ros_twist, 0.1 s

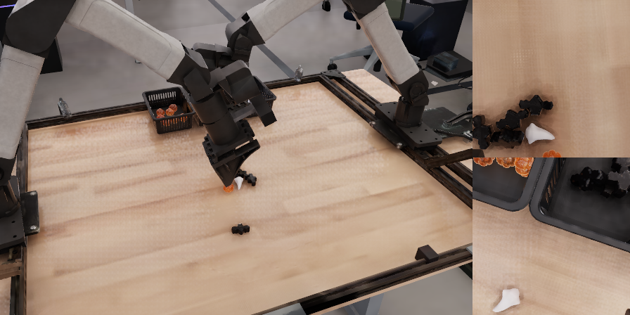R 121 -32 38, 39 11 -91, 31 -95 1, 41. L -45 34 42, -4 -39 -92, -100 10 0, 37. Camera -727 264 595, 77 -29 -57, -35 -94 0

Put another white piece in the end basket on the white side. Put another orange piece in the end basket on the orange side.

right_twist: {linear: {x: 0.001, y: 0.005, z: -0.023}, angular: {x: 0.05, y: -0.02, z: -0.02}}
right_gripper: {position: 0.041}
left_twist: {linear: {x: 0.001, y: -0.005, z: -0.022}, angular: {x: -0.03, y: 0.00, z: 0.00}}
left_gripper: {position: 0.038}
